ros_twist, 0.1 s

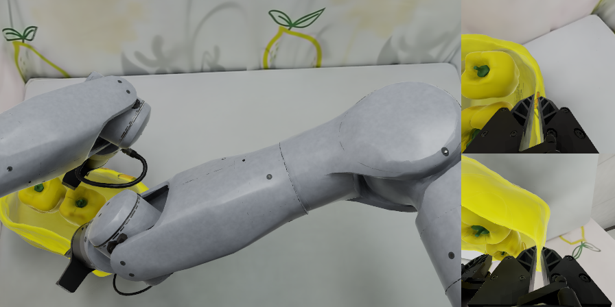R 271 290 122, 16 58 -80, -87 46 16, 2. L 434 306 66, 5 43 -90, 92 -37 -13, 4. Camera 86 51 833, 43 -2 -90, -5 -100 0

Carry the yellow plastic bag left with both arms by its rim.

right_twist: {linear: {x: -0.002, y: 0.180, z: -0.010}, angular: {x: 0.00, y: 0.00, z: 0.00}}
right_gripper: {position: 0.000}
left_twist: {linear: {x: -0.002, y: 0.184, z: -0.014}, angular: {x: 0.00, y: 0.00, z: 0.00}}
left_gripper: {position: 0.000}
